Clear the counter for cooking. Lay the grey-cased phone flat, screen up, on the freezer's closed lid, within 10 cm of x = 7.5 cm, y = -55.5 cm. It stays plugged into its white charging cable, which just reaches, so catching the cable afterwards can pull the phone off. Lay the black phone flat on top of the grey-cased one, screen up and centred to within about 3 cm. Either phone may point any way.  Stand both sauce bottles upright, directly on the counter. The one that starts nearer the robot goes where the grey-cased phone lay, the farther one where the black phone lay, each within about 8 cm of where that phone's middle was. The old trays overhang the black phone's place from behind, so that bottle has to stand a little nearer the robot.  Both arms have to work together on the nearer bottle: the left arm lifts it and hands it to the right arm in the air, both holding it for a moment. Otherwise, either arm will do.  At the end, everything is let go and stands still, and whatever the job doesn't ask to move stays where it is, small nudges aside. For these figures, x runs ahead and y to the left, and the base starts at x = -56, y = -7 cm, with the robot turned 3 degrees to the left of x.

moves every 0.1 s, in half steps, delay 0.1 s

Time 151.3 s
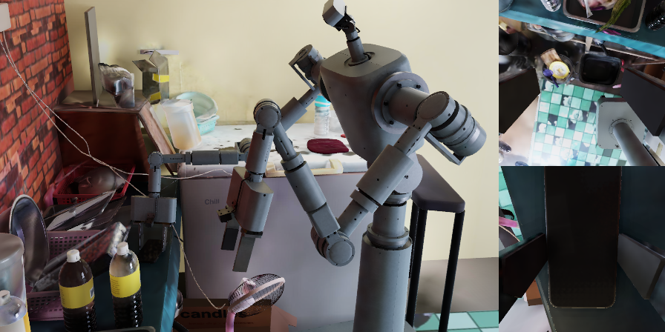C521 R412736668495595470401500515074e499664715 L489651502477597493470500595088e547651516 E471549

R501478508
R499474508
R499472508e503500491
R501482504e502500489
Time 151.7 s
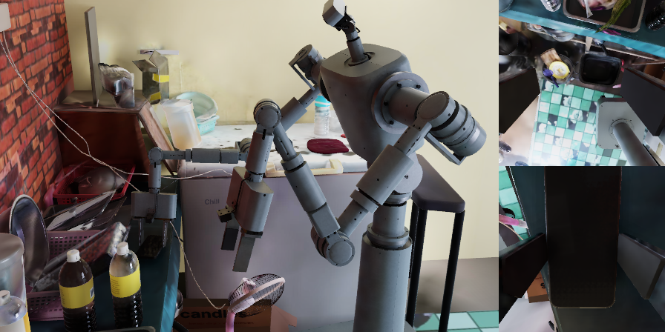C521 R412732670495596471401500515074e499664716 L489651502477597493470500595088e547651516 E471549

R500496500
hold
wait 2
R501490504498502498490e500500502
R504466522495508497490e503504508
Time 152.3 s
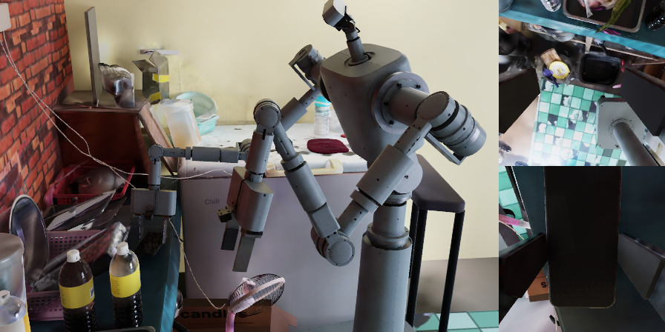C521 R412730670495595470401500515074e500664715 L489651502477597493470500595088e547651516 E471549

R509438549491514495490e507508515
R515414576488520492490e510510523
R528398603486524490490e509510529
R542390623486528492490e514512534
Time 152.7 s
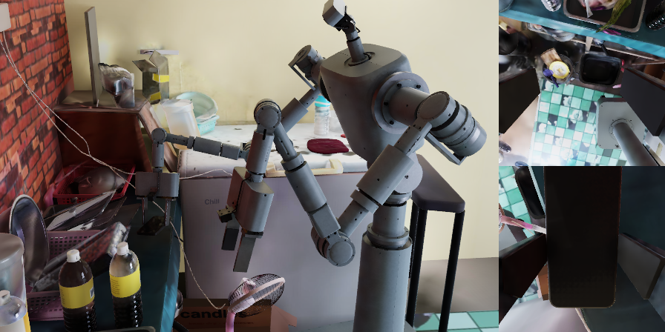C521 R415715682497593464404507526074e501666718 L490651502477597493470500595088e547651516 E471549

R558390638488530492490e515512538
R575394641490532492490e515512540
R586404635490532492490e515510540
R589422618493528493490e514510536
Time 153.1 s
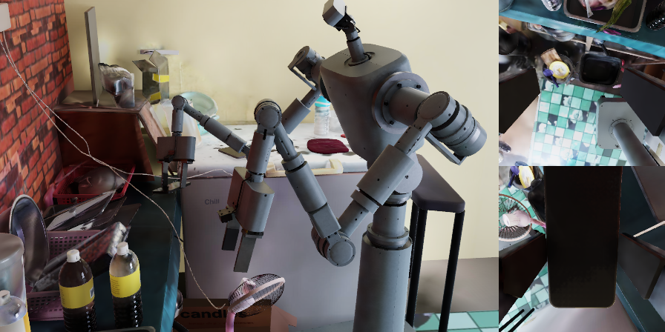C521 R430691711495590457413517546074e504668726 L490651502477597493470500595088e547651515 E471549

R584438597497524494490e511508531
R569454569497520496490e510506523
R541476538498512498490e506504513
R515492514e503502506
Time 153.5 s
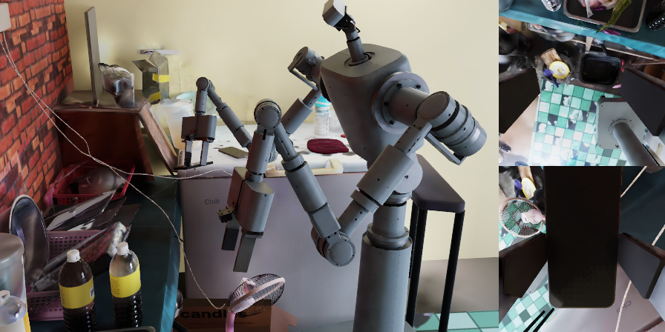C521 R447679729491589455422522559074e506669732 L489651502477597493470500595088e547651516 E471549

hold
hold
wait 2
R496502513502506500490e500500502
R487506553504522501490e502500510
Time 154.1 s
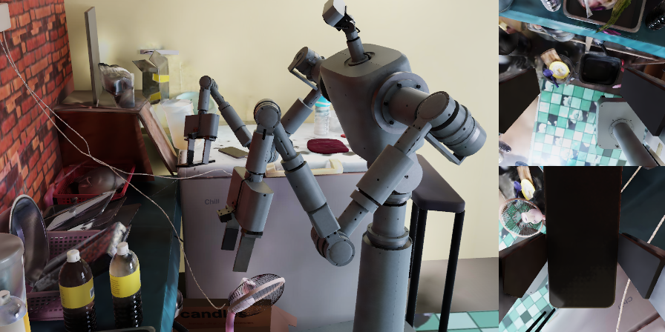C521 R448678730490589455423522560074e507670733 L489651502477597493470500595088e547651516 E471549

R481510603507542503490e503500518
R490514650509558503490e504500526
R506518690511570502490e508500533
R533522717514580500490e510502537
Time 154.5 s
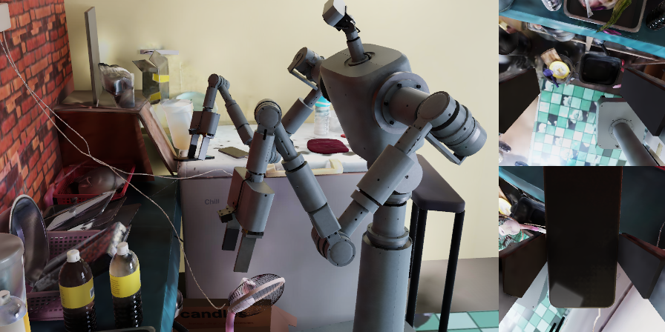C521 R445681756474590466448517584074e507670737 L490651502477597493470500595088e547651515 E471549

R570526728515584495490e511500539
R603526720515580493490e511500539
R624524692513572492490e513500538
R626520655510562490490e512500532
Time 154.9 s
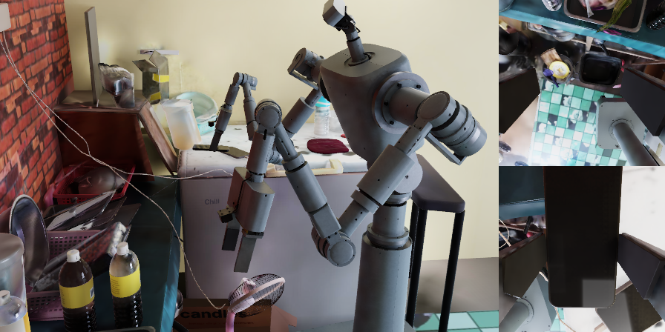C521 R462686803466594497507506600074e509670744 L490651502477597493470500595088e547651515 E471549

R608514609509548492490e508500525
R567508559505528495490e506500513
R526504520502510498490e501500506
R505502503
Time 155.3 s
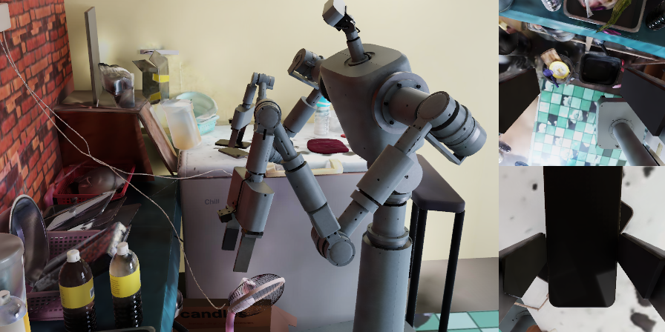C521 R481689824472595511537500593074e511670749 L489651502477597493470500595088e547651516 E471549

hold
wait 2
R500508500
R500518500
R500512500
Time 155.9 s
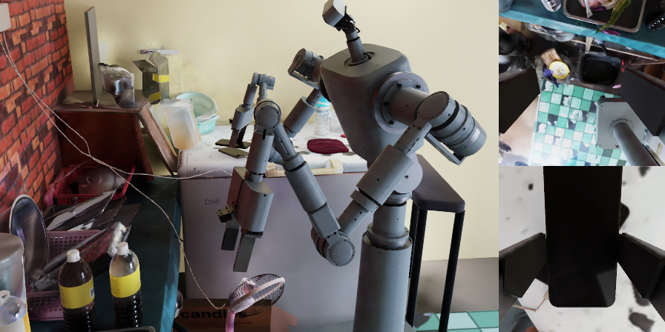C521 R482690824472595512537499593074e511670749 L489651502477597493470500595088e547651516 E471549

R500512500
R500516500
R500512498
R500510498
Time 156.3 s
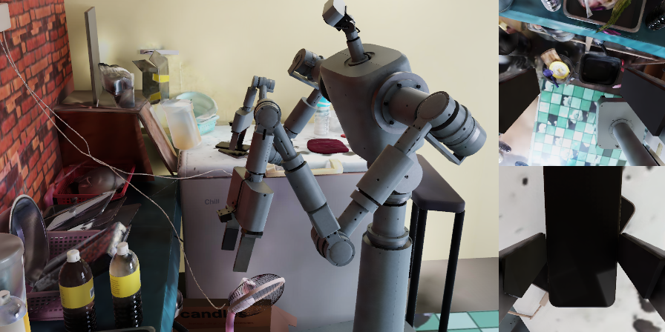C521 R481693824472595512537499593074e512671747 L489651502477597493470500595088e547651516 E471549

R500512500e514508502
R502508500e515508505
R502504500500500500515
R500500500500500500515
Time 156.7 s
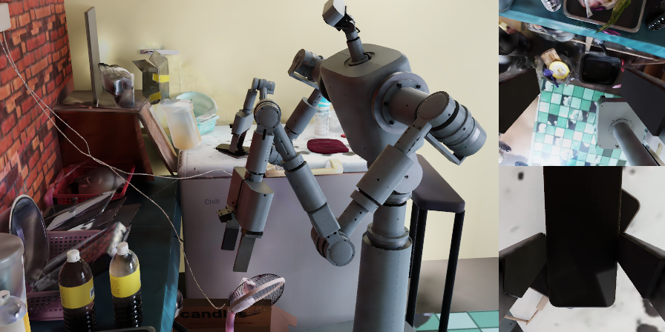C521 R482695824472595512537499593077e514672747 L489651502477597493470500595088e547651516 E471549

R500500500500500500507
hold
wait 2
R500488500
R500476500
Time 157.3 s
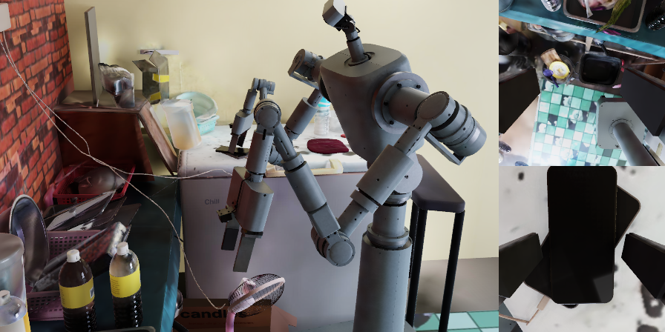C521 R482695824472595512537500593088e514672747 L489651502477597493470500595088e547651516 E471549

R500470502
R500470502
R500484502
R500496502
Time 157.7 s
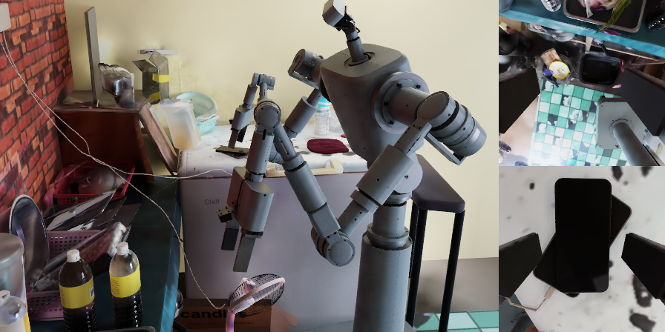C521 R482689824472595512537499593088e513671750 L489651502477597493470500595088e547651516 E471549

hold
hold
L496500501e500500500
L480504503499504504500e502502500
L461508507497508509500e506506497
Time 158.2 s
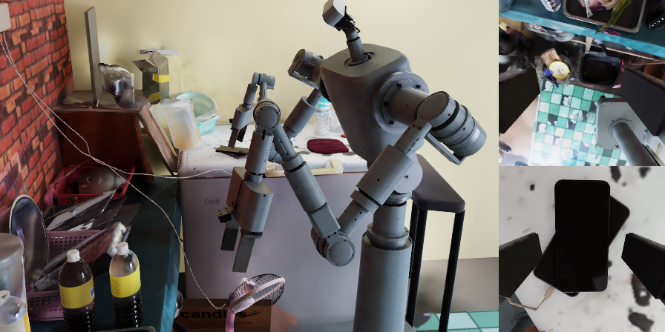C521 R482689824472595512537499593088e513671750 L488651502477597493470500596088e547652515 E471549

L445512512496512513500e509508494
L434514518497514517500e511510494
L423518524497516519500e513510494
L412520532496520521500e515510491
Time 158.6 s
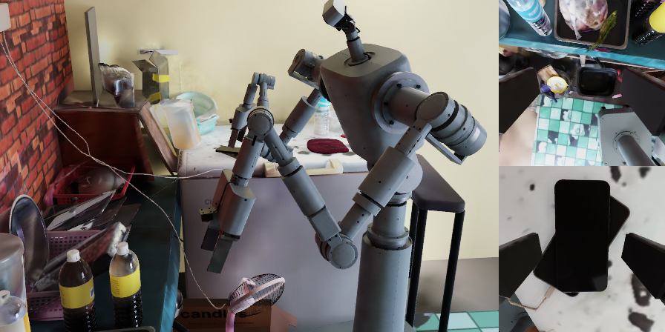C521 R482689824472595512537499593088e513671750 L474653506464593494480499598088e549653515 E471549

L410522540496522521500e517512491
L407522549498522523500e517512493
L406524557500524524500e519514493
L412526564501524526500e521516492
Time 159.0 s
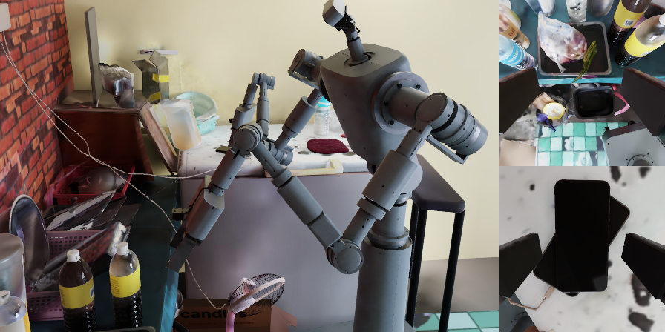C521 R482689824472595512537499593088e513671750 L453657515447585499497499600088e553656513 E471549

L421526569501522526500e523516492
L428528574502524524500e521514492
L436526574502522524500e519512493
L446524572504520524500e519512493
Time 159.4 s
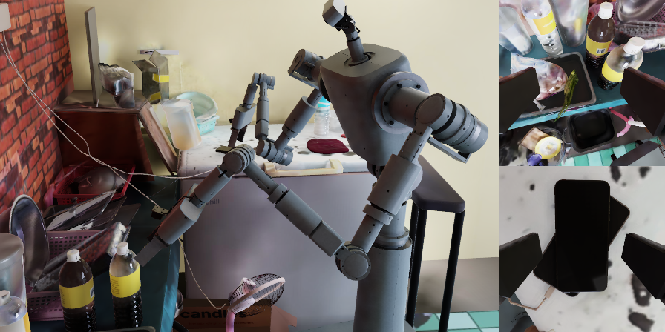C521 R482689824472595512537499593088e513671750 L435662531431572511515499599088e557659511 E471549

L456522573506520521500e517510493
L465520567505516519500e515510493
L475520557505514515500e515508495
L480516550504512513500e511508496
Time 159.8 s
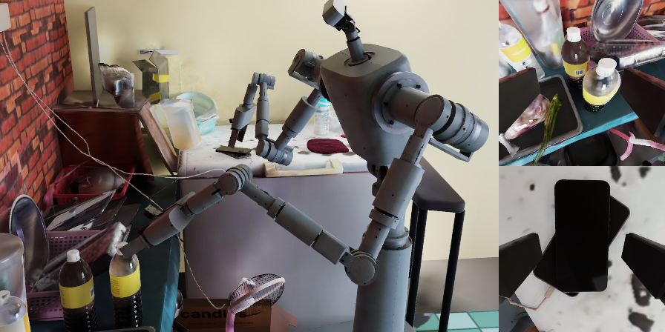C521 R482689824472595512537499593088e513671750 L425665546423559524529499596088e561661510 E471549

L487512541504510511500e510506496
L493510528501506508500e510504496
L497506515501502504500e506502497
L501504506e502502500
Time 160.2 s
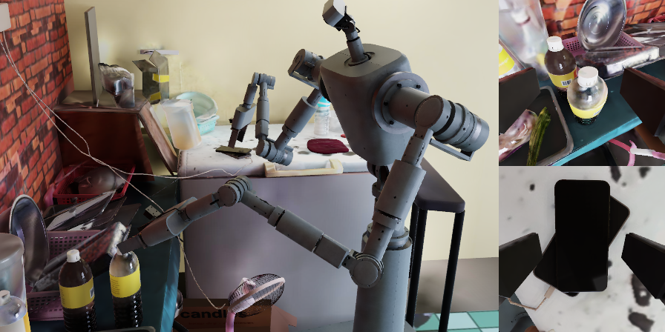C521 R482689824472595512537499593088e513671750 L422667554420552530535500594088e563662509 E471549

hold
hold
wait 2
L493508505
L486516513
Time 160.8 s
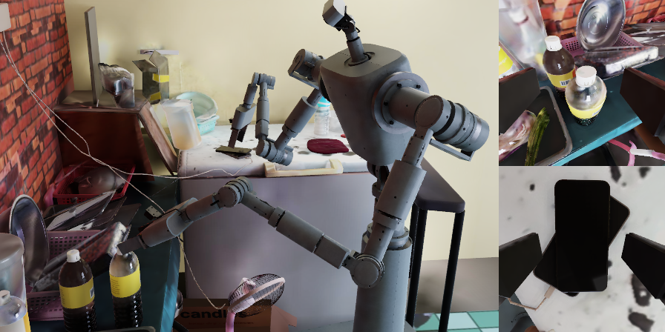C521 R482689824472595512537499593088e513671750 L422668554420552530535500594088e563662509 E471549

L484518515
L484516515
L488512512
L484512511500502500466
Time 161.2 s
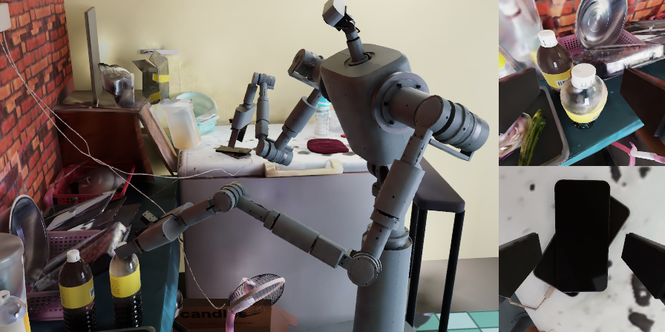C521 R482689824472595512537499593088e513671750 L419672557420552530535499594088e561663512 E471549

L480512512500500500466
L479510510500500500483
L481508509
L483508507
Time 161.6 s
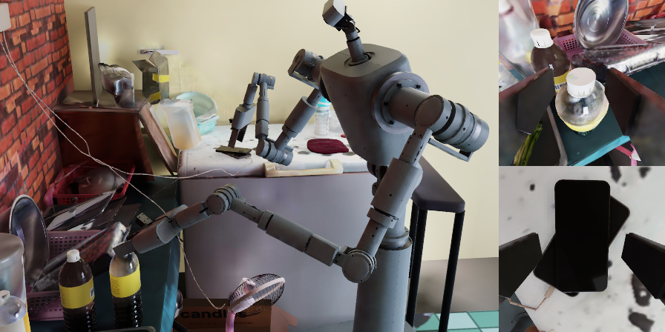C521 R482689824472595512537499593088e513671750 L415675559420552530535499594054e559662514 E471549

L489506506
L496502503500500500464
L498500502500500500464
L500500500500500500482
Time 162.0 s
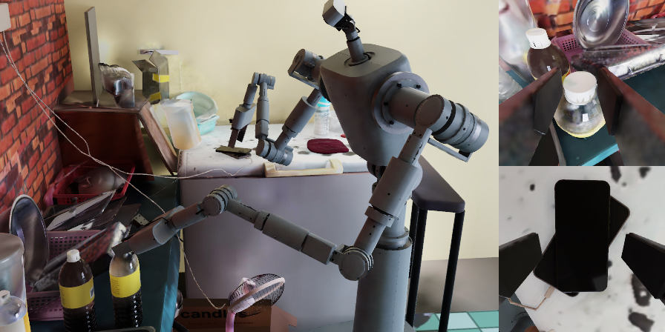C521 R481689824472595512537499593088e513671750 L413676560420552530535499594035e557661515 E471549

L500500500500500500486
L500500500500500500486
L500500500500500500486
L502488500
L504476499
L506472497
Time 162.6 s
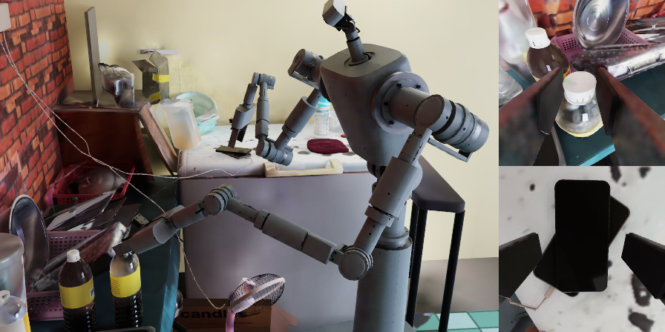C521 R482689824472595512537499593088e513671750 L414676560421553530535499594033e557661515 E471549

L506468497
L504466497
L504468497
L502480498
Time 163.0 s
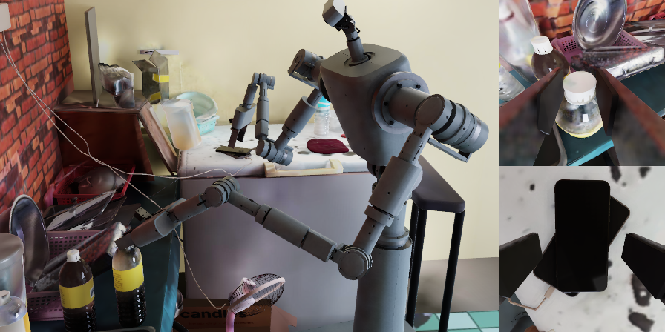C521 R482689824472595512537499593088e513671750 L415670560421554530535499594033e556660514 E471549

L498492500
L498496500
hold
L500496500
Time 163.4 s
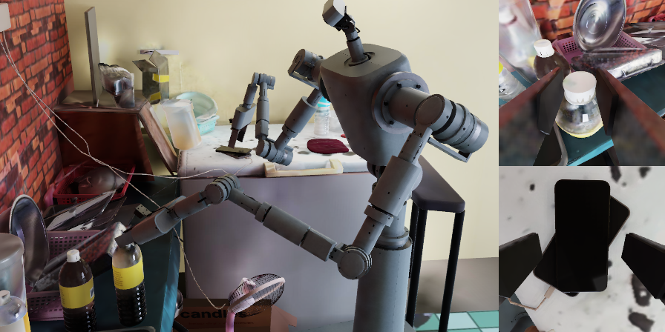C521 R482689824472595512537499593088e513671750 L415669559421554530535499594033e556660514 E471549

L500496500
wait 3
L513490516498506498490e496492490
L543480547495518493490e489478473
L549478550494520491490e489476470
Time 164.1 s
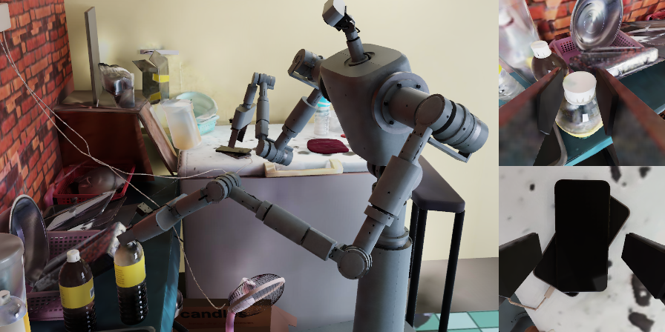C521 R482689824472595512537499593088e513671750 L418668562423555532539500592033e556659512 E471549

L524488522497510496490e493486485
L502496502
hold
hold
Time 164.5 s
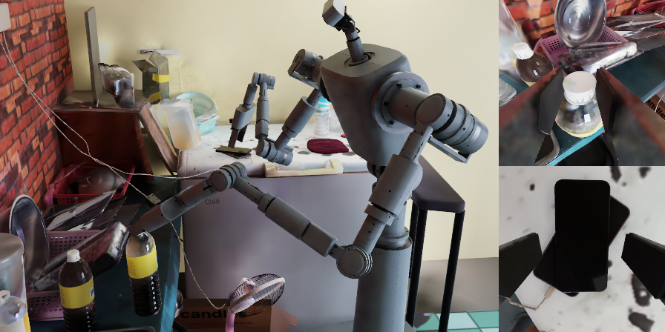C521 R482689824472595512537499593088e513671750 L423666567427558537545500589033e555656509 E471549

hold
L497496551500508500490e482492515
L497484679504530501490e444476552
L512468804511550502490e408456593
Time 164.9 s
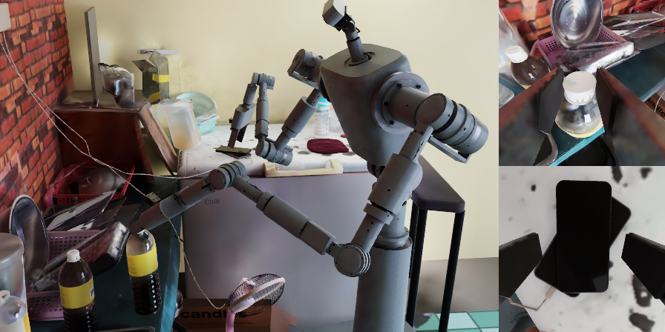C521 R481689824472595512536499593088e513671750 L422665576429558540550501586033e552655512 E471549

L511474701508532501490e440470565
L530470702503534504490e441460571
L552462759498548511490e427442594
L551466698504530501490e448450576
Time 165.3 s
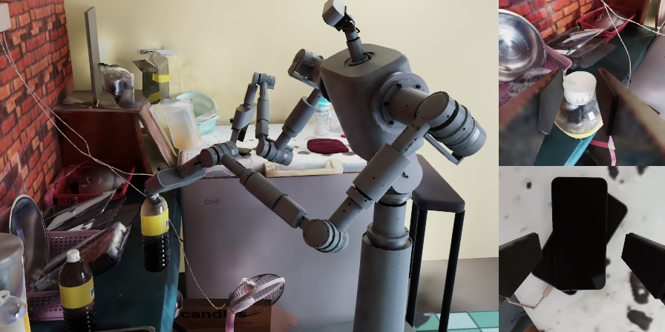C521 R482689824472595512537499593088e513671750 L427660628444554563575500567033e538647527 E471549

L522484581498514502490e479478534
L502498510
hold
hold
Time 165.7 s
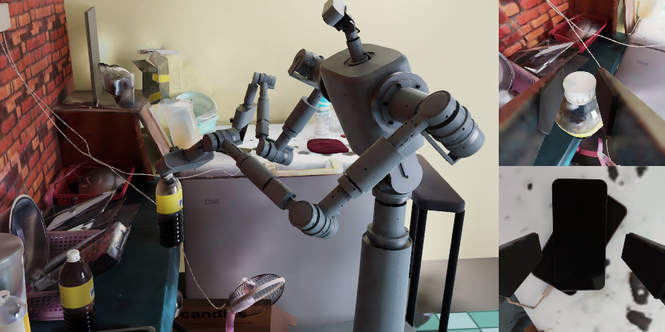C521 R482689825472595512537499593088e513671751 L432657648451554569581500558033e531641536 E471549

hold
hold
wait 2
R492498499500498500500e500500500
R476496500507490503500e506502499
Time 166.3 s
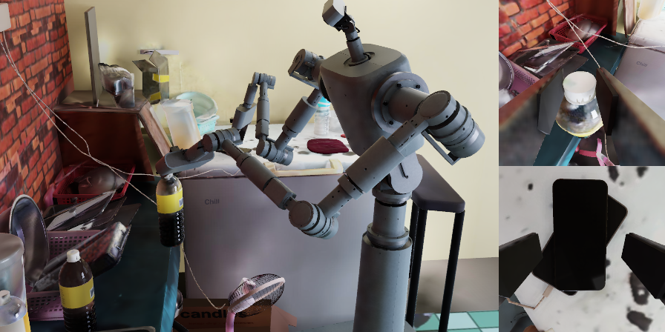C521 R482689825472595512537499593088e514671750 L432657648451554569581499558033e531641536 E471549

R451490499513480506500e513508494
R427486491518472509500e519512491
R405484478522462512500e526516487
R385484457525456516500e534518486
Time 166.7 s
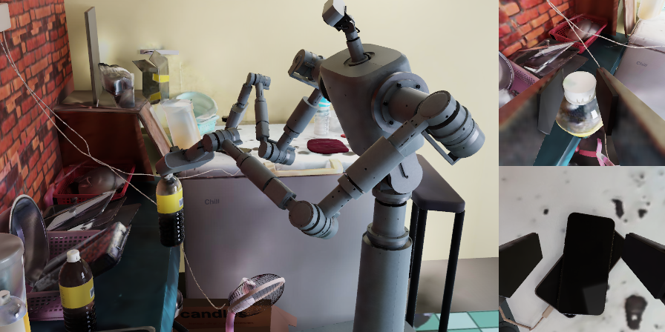C521 R469686824464592517521490597088e516673749 L432657648451554569581499558033e531641536 E471549

R370484430524450518500e540520485
R361484395520444521500e544520486
R361488360517440525500e550522485
R371494324511438528500e556522482
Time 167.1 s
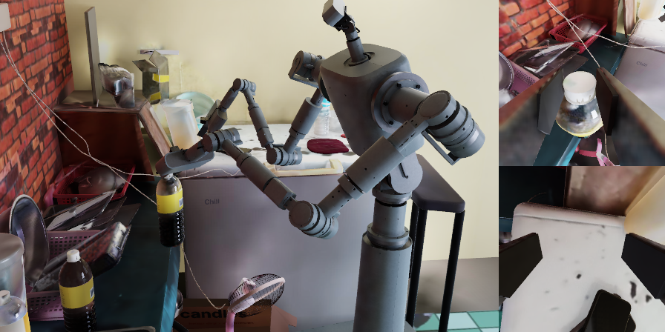C521 R440682806443581514486473595088e525677746 L432657648451554569581499558033e531641536 E471549

R391500288501438528500e558520484
R420506264492440526500e561518487
R447506245486442525500e563516487
R480506239480446524500e565514487
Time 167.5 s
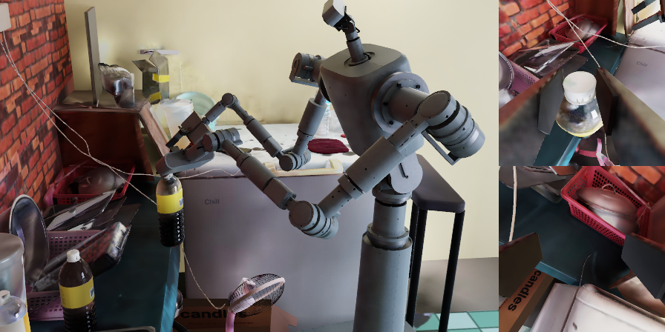C521 R417681759427566483451467581088e538681743 L432657648451554569581499558033e531641536 E471549

R512506246471450519500e567512488
R536502258466456514500e563508491
R558500276463464509500e561506491
R568494301462470505500e560504493
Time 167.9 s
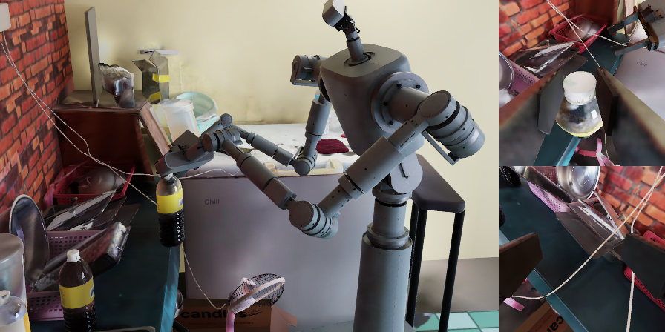C521 R420681705431546444429474566088e552684741 L432657648451554569581499558033e531641536 E471549

R574494335464474500500e552502495
R571492362465480498500e548500496
R564492389471486495500e540500497
R554494415477490494500e532498496
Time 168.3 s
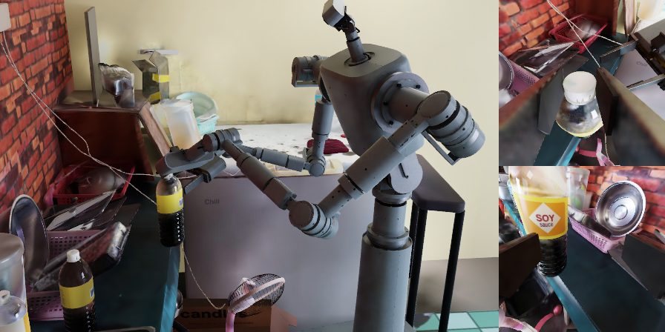C521 R435679671442527423419491558088e563684740 L432657648451554569581499558033e531641536 E471549

R539496442483492495500e522498498
R521498470491496495500e510500498
R508500488e504500499
hold
